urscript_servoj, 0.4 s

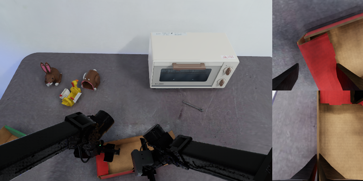R joints 43 95 48 -19 -27 -53, 196 -9 30, -8 59 -80, 98 19 4, 2. L joints -36 96 62 -52 1 -27, 240 127 39, 1 -3 -100, -15 -99 2, 56. Camera 3 -5 739, 62 -1 -79, -1 -100 1
servoj([0.7579, 1.6593, 0.8440, -0.3369, -0.4727, -0.9297]) # right
rq_move(248) # right
servoj([-0.6287, 1.6824, 1.0822, -0.9148, 0.0179, -0.4684]) # left
rq_move(92) # left

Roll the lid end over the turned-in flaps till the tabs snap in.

servoj([0.7540, 1.6631, 0.8469, -0.3164, -0.4419, -0.9181]) # right
rq_move(255) # right
servoj([-0.6756, 1.6849, 1.0700, -0.9162, 0.0005, -0.8421]) # left
rq_move(169) # left
